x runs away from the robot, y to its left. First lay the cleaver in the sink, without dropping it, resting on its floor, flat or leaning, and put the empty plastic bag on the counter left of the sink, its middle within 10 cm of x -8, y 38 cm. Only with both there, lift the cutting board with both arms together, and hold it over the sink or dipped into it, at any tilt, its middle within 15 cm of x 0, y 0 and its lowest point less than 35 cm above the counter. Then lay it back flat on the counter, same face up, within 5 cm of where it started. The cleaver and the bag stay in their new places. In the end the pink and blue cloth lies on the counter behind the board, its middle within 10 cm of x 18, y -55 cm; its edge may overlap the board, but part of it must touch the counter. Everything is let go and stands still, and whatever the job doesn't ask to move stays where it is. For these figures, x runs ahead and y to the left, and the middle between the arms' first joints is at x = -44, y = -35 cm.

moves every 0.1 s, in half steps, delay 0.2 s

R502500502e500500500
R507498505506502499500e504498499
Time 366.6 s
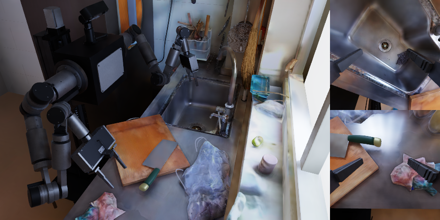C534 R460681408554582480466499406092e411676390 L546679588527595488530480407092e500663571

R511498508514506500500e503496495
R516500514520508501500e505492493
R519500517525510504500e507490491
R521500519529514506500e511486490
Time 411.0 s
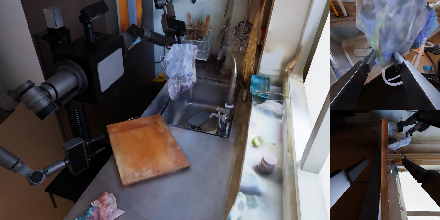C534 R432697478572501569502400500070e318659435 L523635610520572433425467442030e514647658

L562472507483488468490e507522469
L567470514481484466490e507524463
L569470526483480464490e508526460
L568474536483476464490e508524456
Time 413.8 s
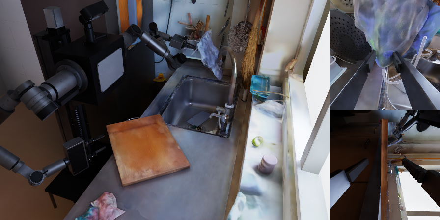C534 R432697478572501569502400500070e318659435 L557651653594527477479491403030e516664621

L491554552505488521490e504494512
L486560555504488524490e504494512
L480564556504488528490e504494514
L473568552507488531490e504494512
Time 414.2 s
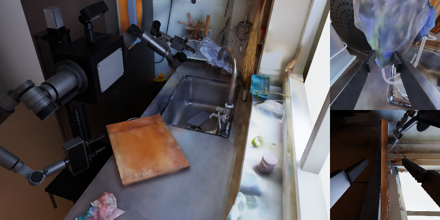C534 R432697478572501569502400500070e318659435 L556662663590541485488492401030e517663623

L465570550507490533490e504492512
L456570547505492534490e504492516
L448566542505494536490e502492516
L443562539507496535490e502492514
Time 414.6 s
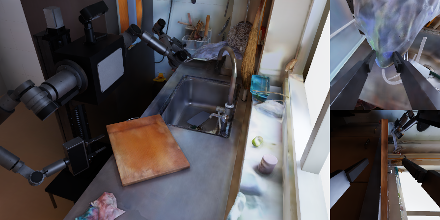C534 R432697478572501569502400500070e318659435 L549676674579561494496495400030e518662626

L440554533507498535490e502492512
L437548525503498534490e502492512
L438540521503500532490e502492512
L442532517502502530490e501494510
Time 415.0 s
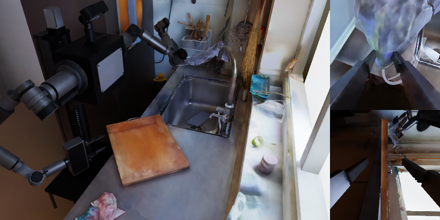C534 R432697478572501569502400500070e318659435 L537689681560580499499499400030e518660629

L449524514502502526490e501496508
L457516510503502520490e501496506
L468510505502502514490e501498504
L482506503499500510490e500498502
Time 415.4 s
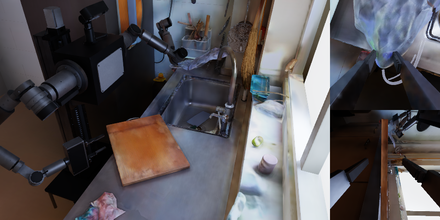C534 R432697478572501569502400500070e318659435 L526695685543590500498501400030e518659631

L492502501e500498502
hold
hold
hold
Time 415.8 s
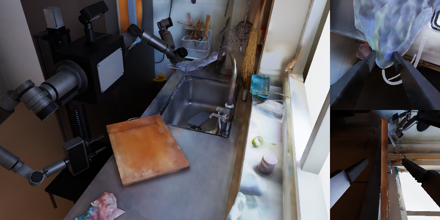C534 R432697478572501569502400500070e318659435 L522696685537593500497501400030e519658632

hold
L500500500500500500534
L500500500500500498535
L500500500500500500525
L500500500500500500512
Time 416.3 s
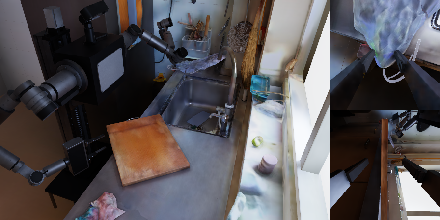C534 R432697478572501569502400500070e318659435 L522696685537593500497501400045e519658632

hold
hold
hold
hold
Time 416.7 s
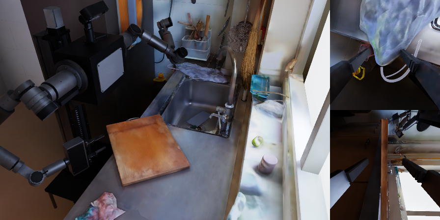C534 R432697478572501569502400500070e318659435 L522696685537593500497501400064e519658632

hold
hold
hold
L504494497500496502500e505494493
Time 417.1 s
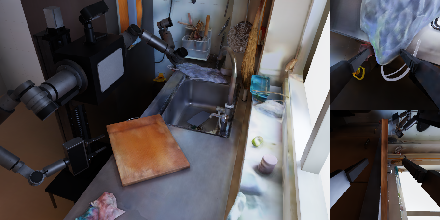C534 R432697478572501569502400500070e318659435 L522696685537593500497501400064e519658631

L508478489499488506500e517474479
L513460480497480508500e530452467
L513444478497476508500e535438461
L509442480499478508500e529440463
L506458485501484504500e519460475
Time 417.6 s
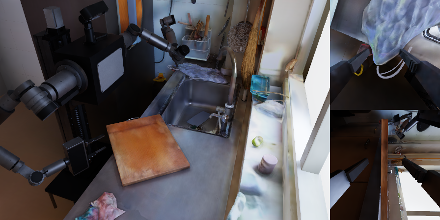C534 R432697478572501569502400500070e318659435 L524690683533595502508500400064e523652627

L503484493500494502500e506484489
hold
hold
hold
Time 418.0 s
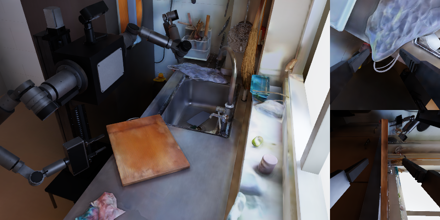C534 R432697478572501569502400500070e318659435 L525684680529595506517501402064e526645623

hold
L495502495496494501500e500498498
L479510479488482504500e501498494
L459520457481466509500e502500486
L442528434471452512500e501500478
L428530410462440518500e502498473
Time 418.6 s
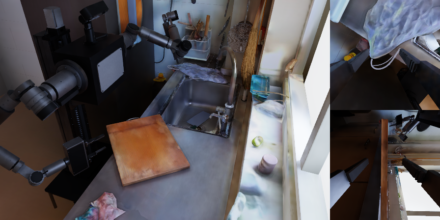C534 R432697478572501569502400500070e318659435 L522685678527596503527496404064e526644622

L421528388457428525500e502496469
L418522371454422531500e501496464
L418510356453420535500e501496464
L423496348451418540500e499494464
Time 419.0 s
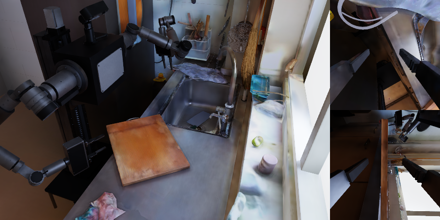C534 R432697478572501569502400500070e318659435 L506691657514598485571480433064e526644616

L433484346452420544500e499494466
L444470353454426545500e497494464
L456460363458434547500e497494466
L466458382464444544500e497494468
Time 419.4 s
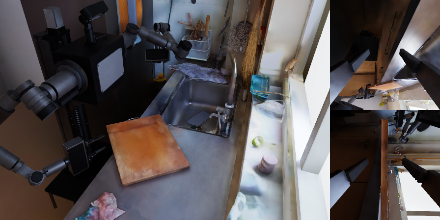C534 R432697478572501569502400500070e318659435 L491689626503590456600494493064e526643608

L476460405469454537500e496494476
L486466429478466530500e497496482
L492478461487482518500e498498486
L496492486495494505500e499500496
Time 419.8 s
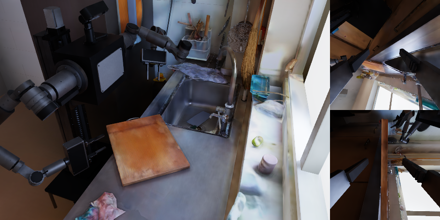C534 R432697478572501569502400500070e318659435 L484681603499577436592526530064e526642603

hold
hold
hold
hold
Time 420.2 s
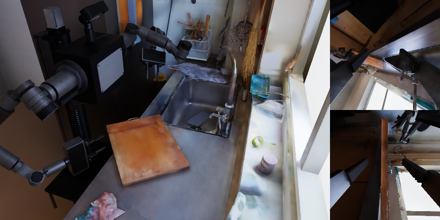C534 R432697478572501569502400500070e318659435 L483679599499574432588532534064e526642602

L497502496498500502500e497504492
L491510491495500507500e494508485
L481518483490500514500e491514477
L473528470485500520500e485522468
L466536459479498525500e480526460
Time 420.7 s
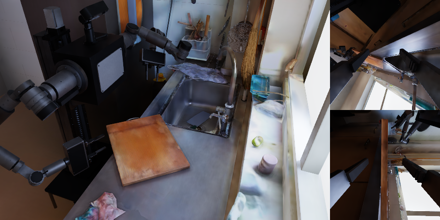C534 R432697478572501569502400500070e318659435 L482681597498572430587536534064e525643600

L460542447476496530500e476530459
L456546434474494532500e471530452
L452548420473492534500e466532448
L449546404471490537500e464530447
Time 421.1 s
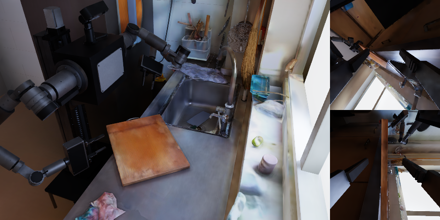C534 R432697478572501569502400500070e318659435 L474689587486558420576558529064e521648592

L449540390469486539500e460528447
L450532378472482541500e458526450
L453524372472480543500e458522452
L460512368474476542500e459520457
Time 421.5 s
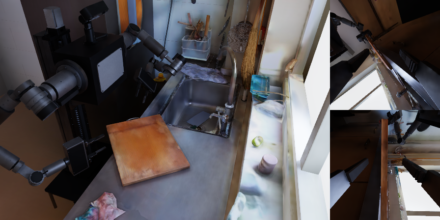C534 R432697478572501569502400500070e318659435 L464698566481534408553583520064e513654581

L469502371476476542500e462516461
L476494380478476540500e464512465
L483488395483478535500e469510470
L487486415486482530500e474508477
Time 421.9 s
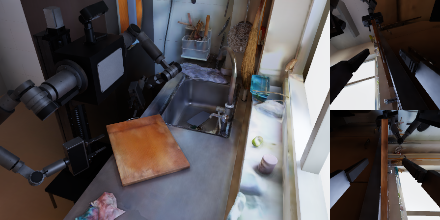C534 R432697478572501569502400500070e318659435 L456700539491511401521597509064e505658572

L495488438489486524500e482506485
L497494466494490513500e489504492
L498498488e495504497
hold
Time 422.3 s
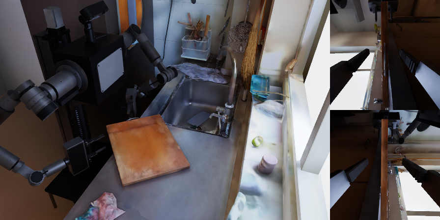C534 R432697478572501569502400500070e318659435 L454698523502501400500600501064e500659568

hold
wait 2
L497502464500504500500e497476478
L493502396500510500500e485432440
L493496384500510498500e480424434
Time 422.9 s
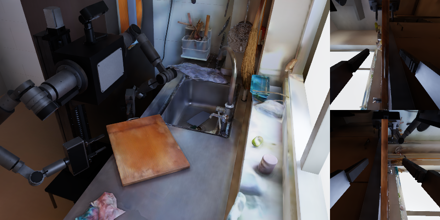C534 R432697478572501569502400500070e318659435 L454698521503501400499600500064e499659567

L495494442e487460468
L498498488
hold
hold
